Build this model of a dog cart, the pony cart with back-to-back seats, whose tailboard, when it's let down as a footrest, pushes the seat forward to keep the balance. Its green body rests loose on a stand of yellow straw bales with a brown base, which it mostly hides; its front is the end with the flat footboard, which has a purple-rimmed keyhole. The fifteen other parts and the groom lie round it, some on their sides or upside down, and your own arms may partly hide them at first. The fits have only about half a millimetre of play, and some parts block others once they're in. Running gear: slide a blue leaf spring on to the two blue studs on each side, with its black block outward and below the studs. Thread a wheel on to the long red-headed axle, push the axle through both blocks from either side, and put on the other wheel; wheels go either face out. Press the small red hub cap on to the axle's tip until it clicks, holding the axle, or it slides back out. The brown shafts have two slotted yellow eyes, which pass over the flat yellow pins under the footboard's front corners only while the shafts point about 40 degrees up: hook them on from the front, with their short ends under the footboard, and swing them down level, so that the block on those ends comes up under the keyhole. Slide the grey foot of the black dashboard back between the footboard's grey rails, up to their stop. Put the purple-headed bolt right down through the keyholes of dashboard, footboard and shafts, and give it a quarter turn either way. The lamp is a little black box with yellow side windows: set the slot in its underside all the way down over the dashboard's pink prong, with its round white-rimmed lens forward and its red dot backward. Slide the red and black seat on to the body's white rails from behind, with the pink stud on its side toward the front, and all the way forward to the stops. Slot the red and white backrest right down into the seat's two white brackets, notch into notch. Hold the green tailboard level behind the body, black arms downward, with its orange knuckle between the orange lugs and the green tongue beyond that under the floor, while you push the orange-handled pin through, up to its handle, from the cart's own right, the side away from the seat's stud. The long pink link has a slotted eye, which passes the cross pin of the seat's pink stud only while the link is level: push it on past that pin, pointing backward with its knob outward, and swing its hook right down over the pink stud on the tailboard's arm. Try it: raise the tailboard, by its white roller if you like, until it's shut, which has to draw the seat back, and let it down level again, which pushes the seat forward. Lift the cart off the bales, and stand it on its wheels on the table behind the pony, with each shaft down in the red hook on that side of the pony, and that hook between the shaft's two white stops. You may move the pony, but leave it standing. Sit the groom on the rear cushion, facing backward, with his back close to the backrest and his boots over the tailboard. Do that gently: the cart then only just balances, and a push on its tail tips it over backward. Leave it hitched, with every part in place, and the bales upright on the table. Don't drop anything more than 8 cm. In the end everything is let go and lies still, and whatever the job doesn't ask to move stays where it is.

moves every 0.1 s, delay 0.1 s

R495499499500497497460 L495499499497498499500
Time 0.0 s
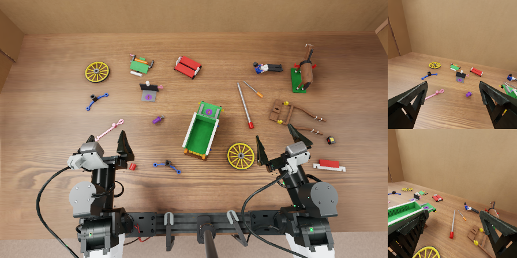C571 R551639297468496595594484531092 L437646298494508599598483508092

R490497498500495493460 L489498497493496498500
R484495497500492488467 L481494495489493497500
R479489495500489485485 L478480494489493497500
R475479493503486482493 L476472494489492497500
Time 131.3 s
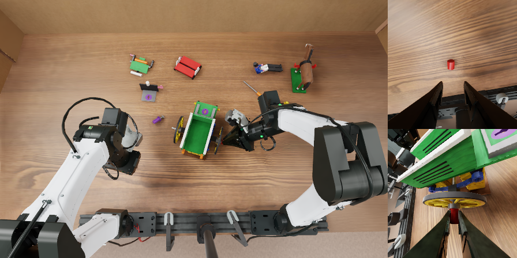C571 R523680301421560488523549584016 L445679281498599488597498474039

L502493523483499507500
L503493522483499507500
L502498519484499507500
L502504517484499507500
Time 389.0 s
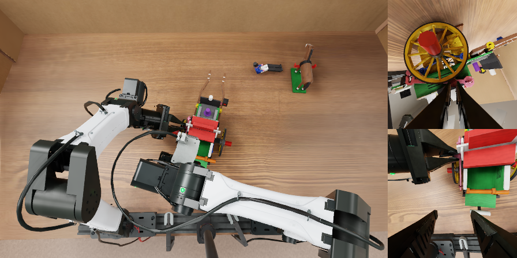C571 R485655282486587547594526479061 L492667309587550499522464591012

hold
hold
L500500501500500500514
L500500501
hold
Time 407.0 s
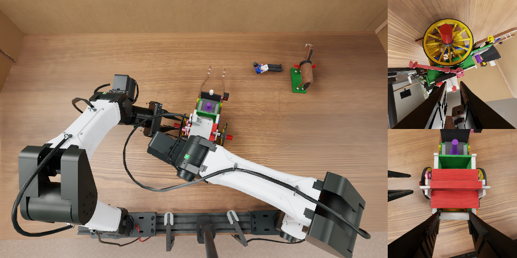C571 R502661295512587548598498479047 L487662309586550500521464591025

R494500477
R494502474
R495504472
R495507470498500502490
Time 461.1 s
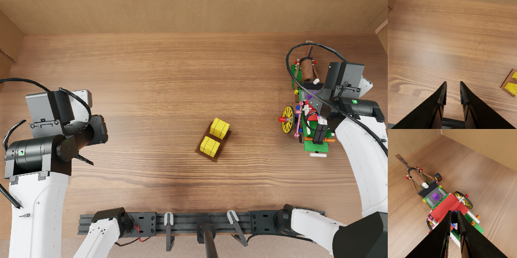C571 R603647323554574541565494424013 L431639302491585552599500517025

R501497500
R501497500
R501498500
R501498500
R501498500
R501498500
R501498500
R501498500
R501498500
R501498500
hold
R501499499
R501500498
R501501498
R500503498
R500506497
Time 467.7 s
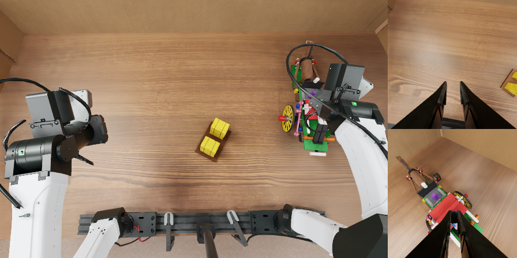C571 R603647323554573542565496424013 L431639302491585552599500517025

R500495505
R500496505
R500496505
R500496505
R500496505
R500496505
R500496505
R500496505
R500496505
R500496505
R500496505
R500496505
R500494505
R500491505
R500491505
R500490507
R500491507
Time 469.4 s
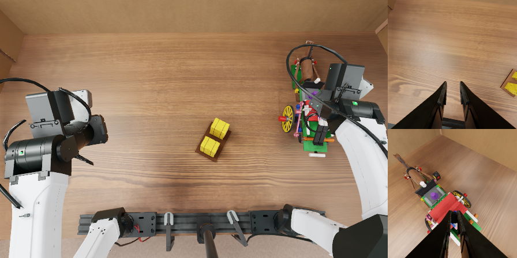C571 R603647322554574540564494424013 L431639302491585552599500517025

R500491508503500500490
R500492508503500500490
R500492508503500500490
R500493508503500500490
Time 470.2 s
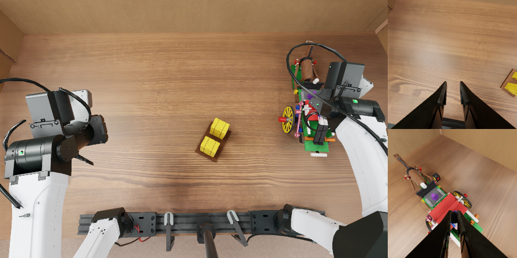C571 R603647323554574540564494424013 L431639302491585552599500517025

R499497504
R499497504
R499497504
R499497503
R500497502
R500497501
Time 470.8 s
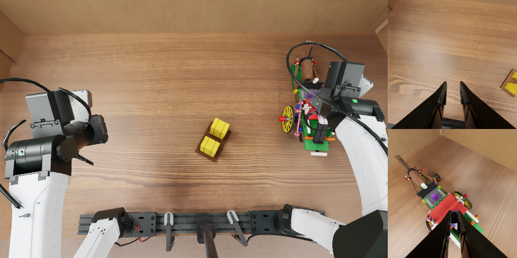C571 R603647324554574540564494424013 L431639302491585552599500517025

R500497501
R500498501
R500498500
R500498500
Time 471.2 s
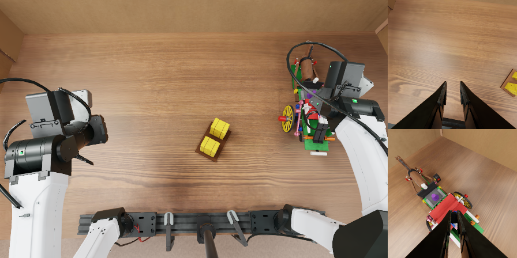C571 R603647324554573541564495423013 L431639302491585552599500517025

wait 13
R500499501
R499499502
R499499501
hold
R500499501500500500506
hold
hold
hold
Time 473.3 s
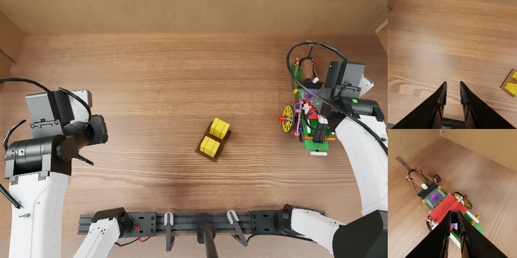C571 R603647324554573541564495423013 L431639302491585552599500517025

R500498501
R500499501500500500514
hold
R500499501501500500495
R500499501501500500487
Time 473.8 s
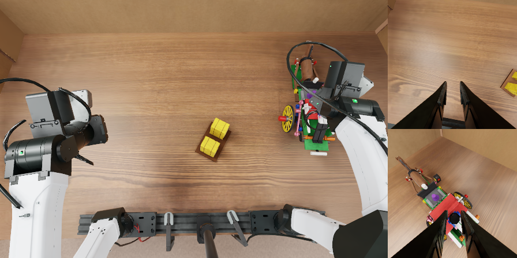C571 R603647324554573541564495423023 L431639302491585552599500517025

R500499501500500500494
hold
hold
hold
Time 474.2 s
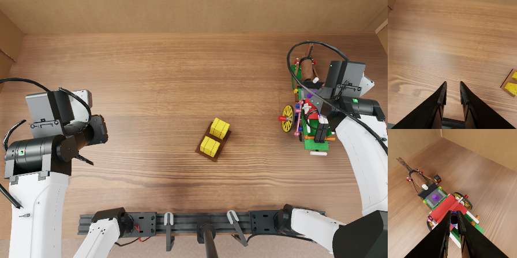C571 R603646324554573541564496423014 L431639302491585552599500517025

R500501500500500500508
R500501500500500500508
hold
hold
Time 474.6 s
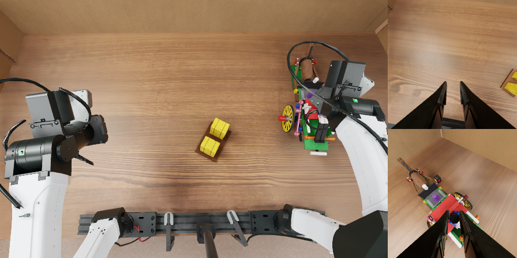C571 R603646324554573541564496423021 L431639302491585552599500517025

hold
hold
R500501500500500500520
R500501500500500500520
R500501500500500500510
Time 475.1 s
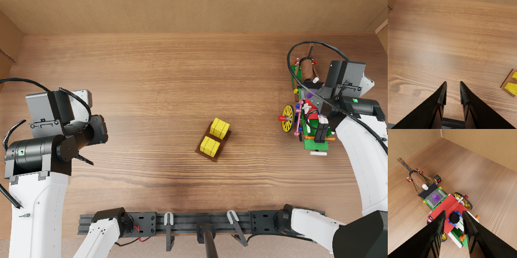C571 R603646324554573541564496423032 L431639302491585552599500517025

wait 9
R499498498
R497494497
R494489495500500500510
R492483495501500500510
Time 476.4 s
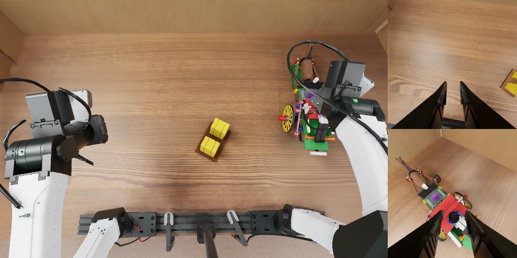C571 R603647324554574540564495423044 L431639302491585552599500517025

R488474494503500499511
R485467493504500499507
R475471491504500499505
R468476491505501499500
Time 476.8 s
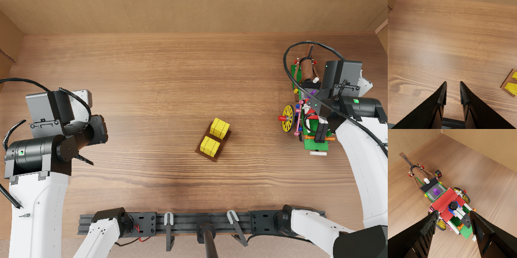C571 R598643320553575539565493425058 L431639302491585552599500517025

R471483493505502499500
R471486495505504500500
R468487496505504500500
R465488498505504500500
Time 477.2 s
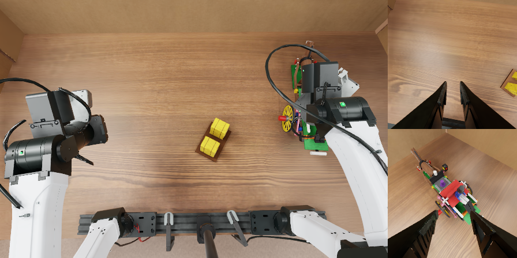C571 R586640317553575541567493426059 L431639302491585552599500517025

R476490500505504500500
R482494502504505500500
R483497502502504499500
R482497502502503499500
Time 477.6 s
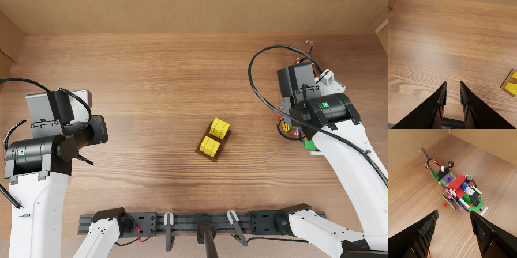C571 R577638316552574542566496425059 L431639302491585552599500517025

R484497503502503499500
R488496502502503499500
R490497503501503499500
R493497502
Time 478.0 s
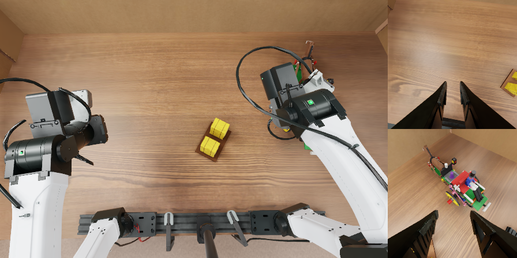C571 R572638316553574542566496425059 L431639302491585552599500517025

R493497503
R492497502
R491497503
R493497503
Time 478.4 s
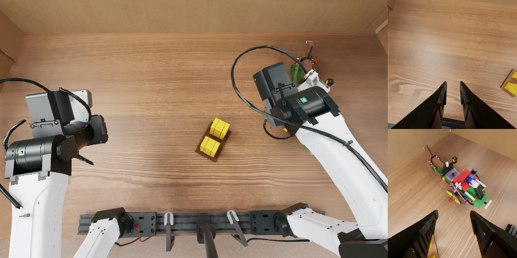C571 R569638316553574542565497424059 L431639302491585552599500517025

R496497503
R499497502
R500498502
R500498502
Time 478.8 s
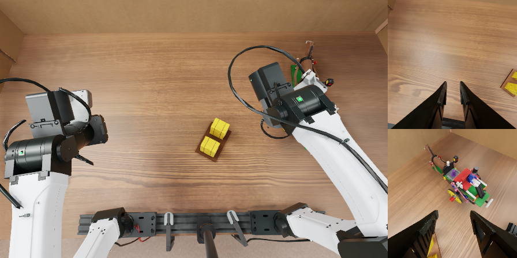C571 R568638316553574542564498423059 L431639302491585552599500517025

R500498502
R500498502
hold
hold
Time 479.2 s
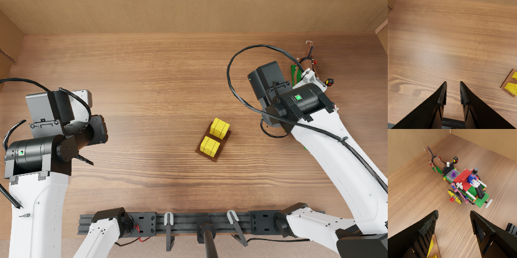C571 R568637317554573542564496423059 L431639302491585552599500517025

hold
hold
hold
hold
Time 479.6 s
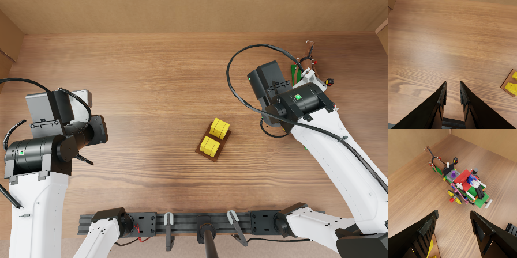C571 R568637317554573542564496423059 L431639302491585552599500517025

hold
hold
hold
hold
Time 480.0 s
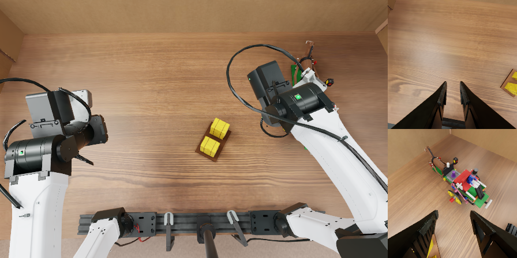C571 R568637317554573542564496423059 L431639302491585552599500517025

hold
hold
hold
hold
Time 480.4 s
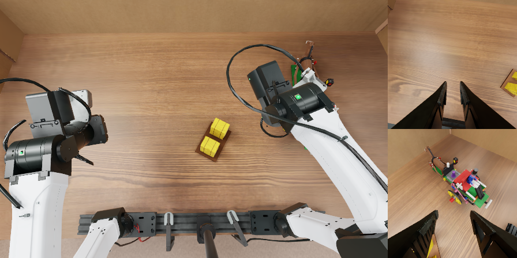C571 R568637317554573542564496423059 L431639302491585552599500517025

hold
hold
hold
hold
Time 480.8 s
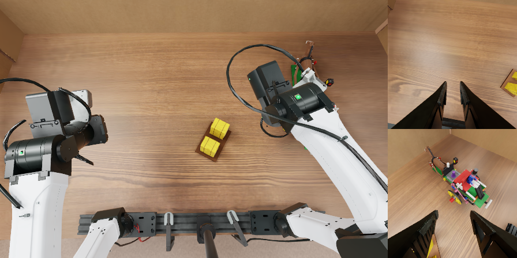C571 R568637317554573542564496423059 L431639302491585552599500517025

done
